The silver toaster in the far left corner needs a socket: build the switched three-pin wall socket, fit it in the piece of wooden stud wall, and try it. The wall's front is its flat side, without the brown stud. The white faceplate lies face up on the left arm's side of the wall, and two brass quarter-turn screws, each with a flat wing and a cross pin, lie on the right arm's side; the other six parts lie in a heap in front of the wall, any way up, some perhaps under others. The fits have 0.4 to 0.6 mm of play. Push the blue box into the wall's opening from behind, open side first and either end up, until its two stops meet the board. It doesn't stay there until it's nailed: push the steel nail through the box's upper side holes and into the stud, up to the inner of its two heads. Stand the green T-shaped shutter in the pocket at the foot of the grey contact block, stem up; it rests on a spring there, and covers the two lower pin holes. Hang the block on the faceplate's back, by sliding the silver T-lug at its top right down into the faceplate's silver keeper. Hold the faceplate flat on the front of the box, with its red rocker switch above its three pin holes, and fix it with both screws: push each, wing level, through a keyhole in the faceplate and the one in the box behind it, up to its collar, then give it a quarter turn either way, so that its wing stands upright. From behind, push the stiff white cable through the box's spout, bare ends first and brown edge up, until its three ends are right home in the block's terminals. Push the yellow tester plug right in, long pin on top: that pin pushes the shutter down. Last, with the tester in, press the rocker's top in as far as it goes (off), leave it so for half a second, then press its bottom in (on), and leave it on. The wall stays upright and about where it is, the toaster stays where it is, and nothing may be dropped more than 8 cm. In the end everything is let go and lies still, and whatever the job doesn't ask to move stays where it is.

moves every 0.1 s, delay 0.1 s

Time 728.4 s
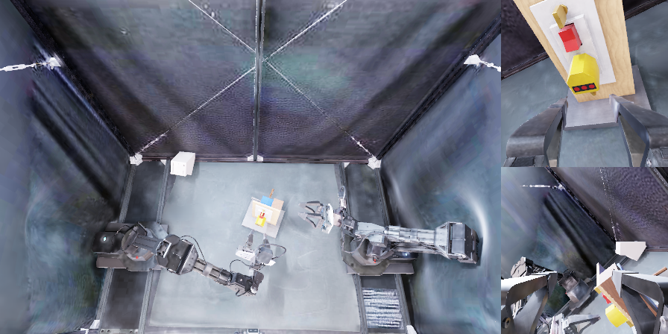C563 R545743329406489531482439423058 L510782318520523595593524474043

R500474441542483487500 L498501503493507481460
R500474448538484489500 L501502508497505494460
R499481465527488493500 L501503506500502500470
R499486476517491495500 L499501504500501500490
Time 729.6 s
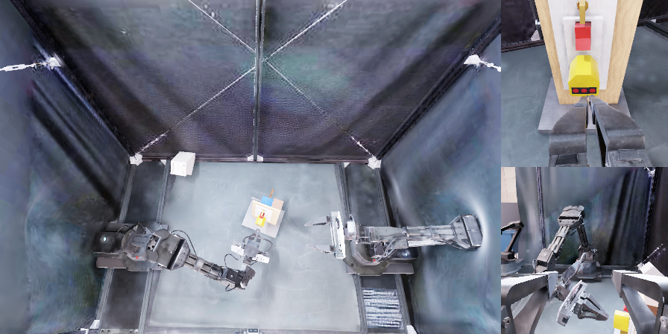C563 R547732304400495500500502400058 L510782320533524591594499466000

hold
hold
hold
hold
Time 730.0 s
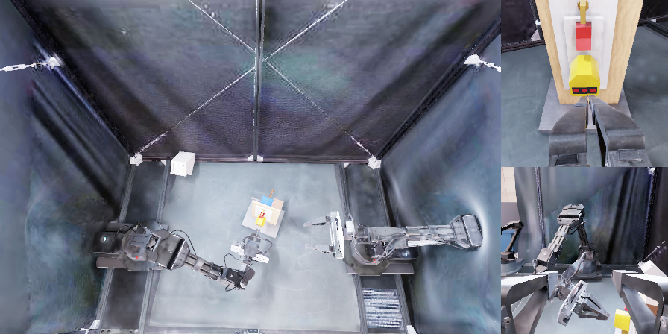C563 R546733304400496500500501400058 L510782320533524591594499466000

L501500500
L501500502
L501500505500502500500
L502500508
L502499510500502500500
L501500511
L501500512500501500500
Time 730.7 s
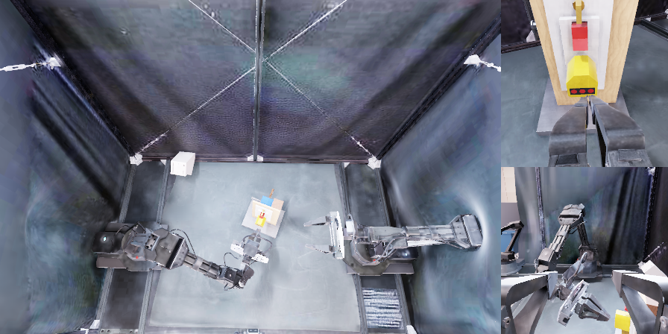C563 R546733304400496500500501400058 L510782321536524590593500463000

L501499512
L501499510
L500500508
L500500507
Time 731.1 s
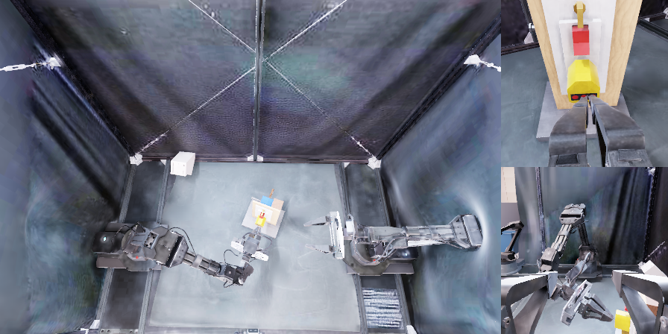C563 R546733304400496500500501400058 L511782322537525589592500461000

L500500506
L500500506
L499500506
L499500505
L500500503
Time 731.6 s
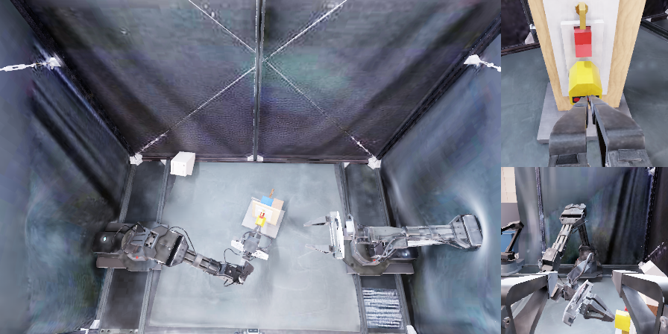C563 R546732304400496500500501400058 L510782324537524590592500462000

L500499502
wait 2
L499499499
L498499497
L497495493
L495493489
L496487490
L498483492
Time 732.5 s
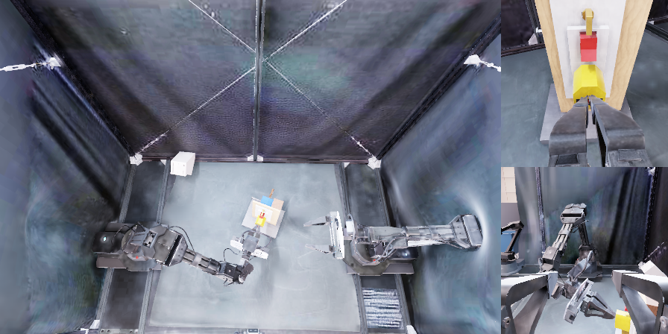C563 R546732304400496500500501400058 L509781324535524590593499464000

L501481495
L501482498
L504485503
L506486507
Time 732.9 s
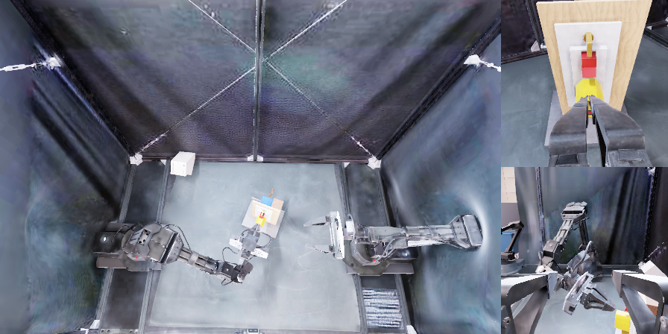C563 R546732304400496500500501400058 L509775324536524590593500463000

L508488511
L509488512
L509491509
L507493504
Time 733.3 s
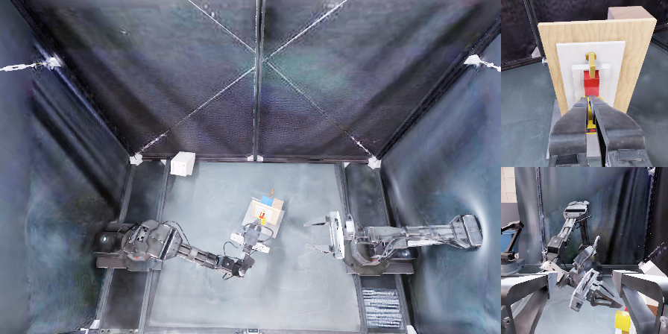C563 R546732304400496500500501400058 L510772328536525590593500463000

L506495499
L504496498
L504497497
L504497497
L504493499
L505490500
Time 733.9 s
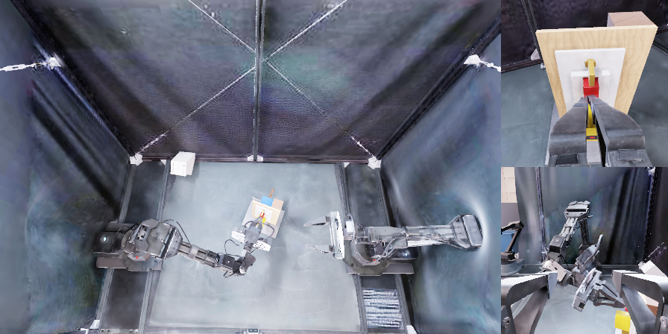C563 R546732304400496500500501400058 L511771330536525590593500463000

L504492501
L503493501
L502495501
L502495502
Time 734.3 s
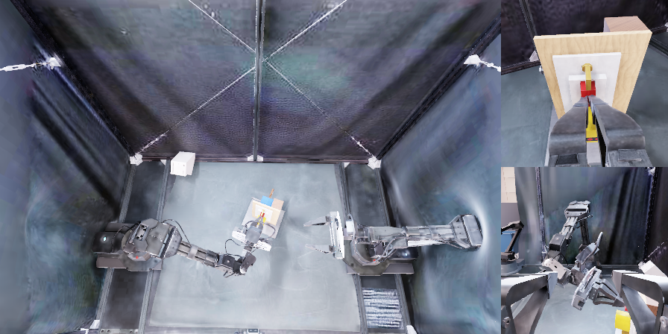C563 R546732304400496500500501400058 L512770329537525590593500462000

L501495499
L500496497
L497497491
L495498485
L496506486
L498513486
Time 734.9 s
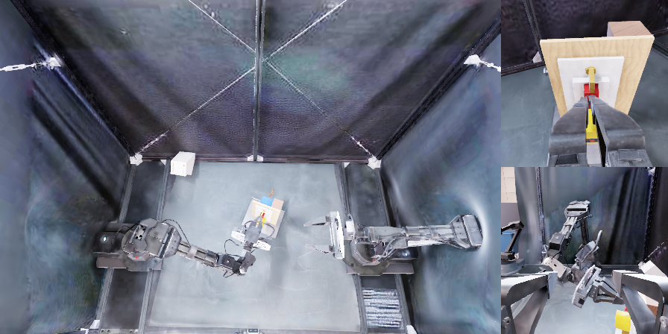C563 R546732304400496500500501400058 L511768329535524590593500464000

L499514490
L499516492
L499516492501502503500
L499514492501502503500
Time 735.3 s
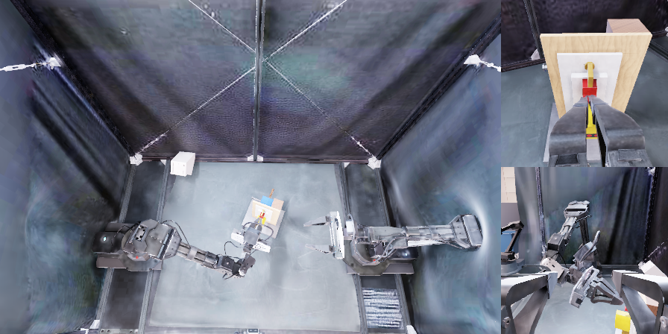C563 R546732304400496500500501400058 L511769328536524590593497464000

L499512493501502503500
L499512492501502503500
L499512492501502503500
L499508493
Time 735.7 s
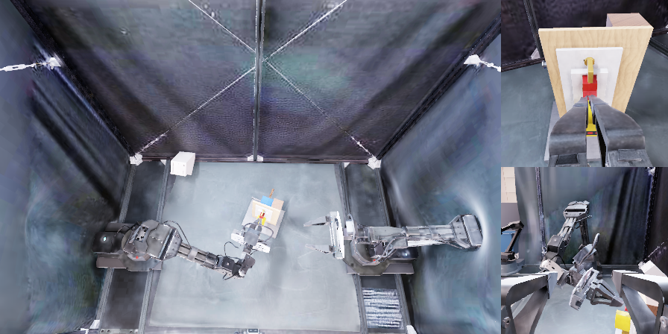C563 R546732304400496500500501400058 L511771328536524590593499463000

L499505495
L500503498
hold
hold
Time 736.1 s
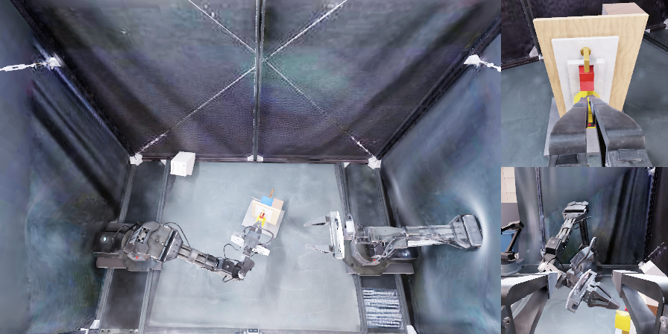C563 R546732304400496500500501400058 L511772326537524590593500462000

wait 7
L501499501
L501499503
L501499505
L503500507
L503500508
L503499510
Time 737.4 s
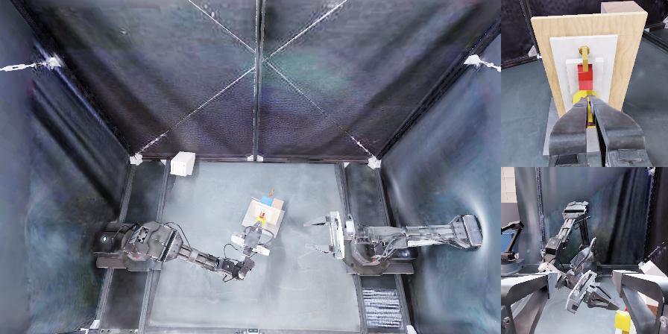C563 R546732304400496500500501400058 L511773326537524590592500462000

L503499509
L503499507
L502499505
L502499504
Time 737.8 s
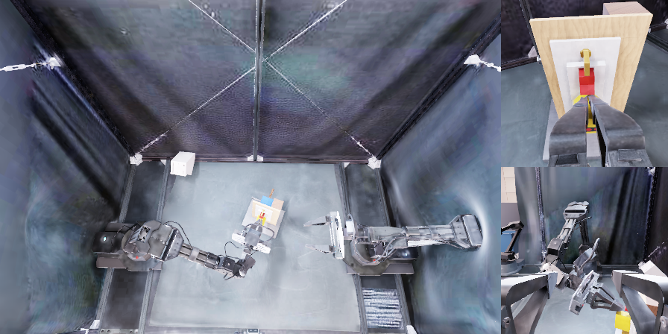C563 R546732304400496500500501400058 L512773328537524590592500462000

L502498504
L501499504
L501499504
L502499503
L502502503
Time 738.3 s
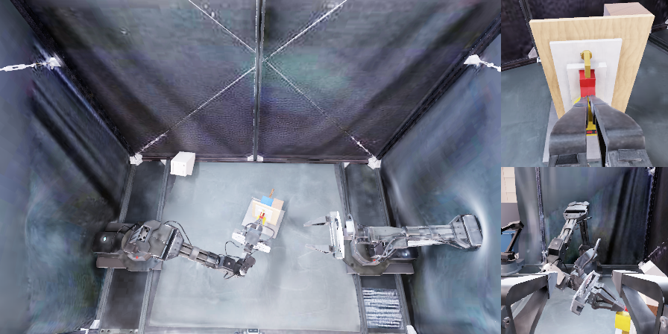C563 R546732304400496500500501400058 L512773329537524590592500462000

L502503503
L501503503
L501502503
L501501502
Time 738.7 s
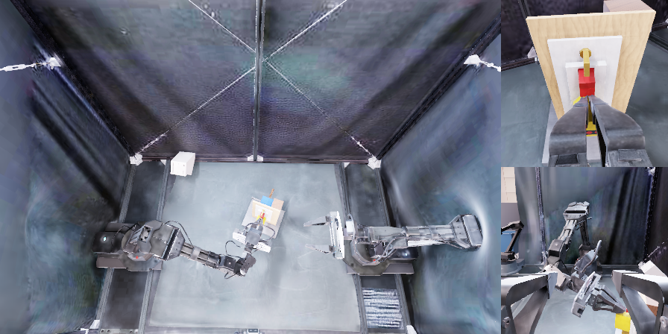C563 R546732304400496500500501400058 L512774329537524590592501462000

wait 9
L498500497
L496500492
L492497481500500499540
L488493470500501500540
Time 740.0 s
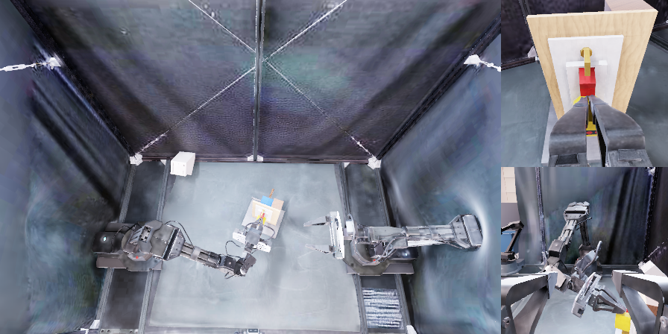C563 R546732304400496500500501400058 L512774329536524590593500463004

L485489460500502500540
L484484454499503500528
L483481456499502499515
L483481458499502500506
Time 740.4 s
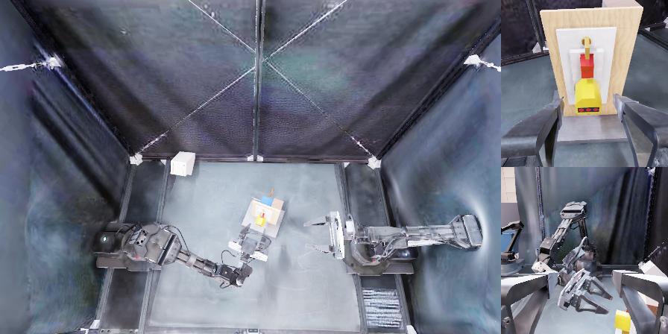C563 R546732304400496500500501400058 L508772319536524590593500463054

L487483466
L491486474
L495489483
L496492488
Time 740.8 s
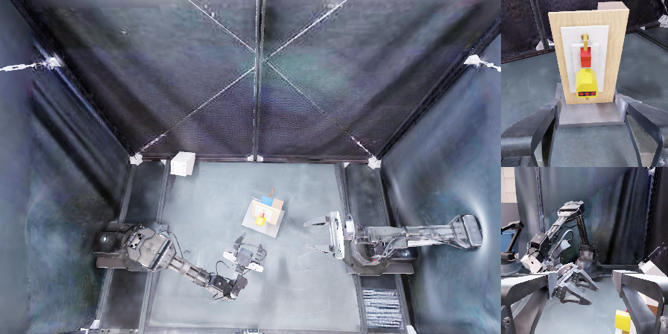C563 R546732304400496500500501400058 L504769311536524590593500463057

L497493490
L498493491
L498493491
L498493491
L498495492
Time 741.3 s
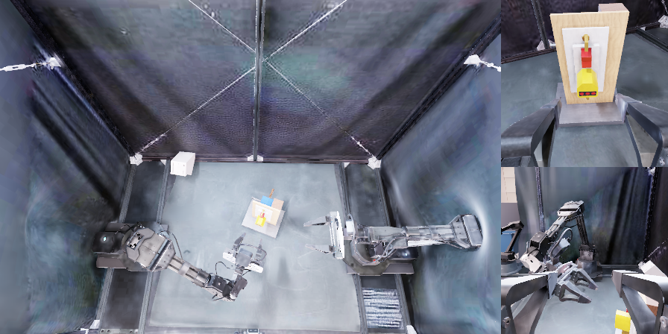C563 R546732304400496500500501400058 L504768310536524590593500463057

L499497495
L499499498
hold
hold
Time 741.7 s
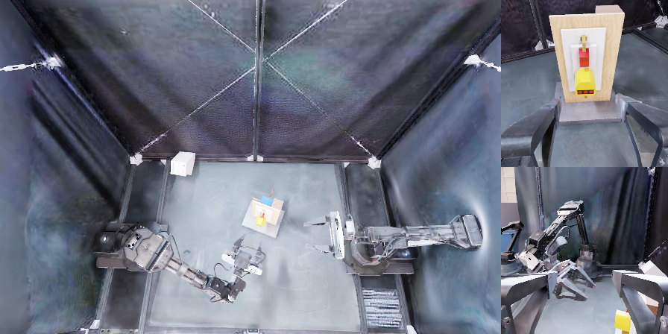C563 R546732304400496500500501400058 L504767308537524590592499462057

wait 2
L501506502502499500460
L502510504503499499460
L506524510507499498473
L508538516510498497492
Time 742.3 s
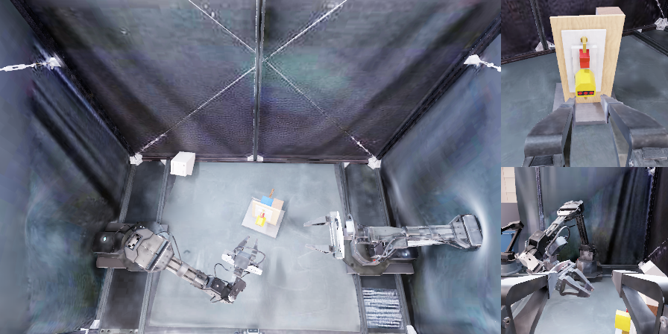C563 R546732304400496500500501400058 L504768309537522590592498462021

L509551523513498497500
L509558530514498497500
L509553533513499498500
L508546533512500498500
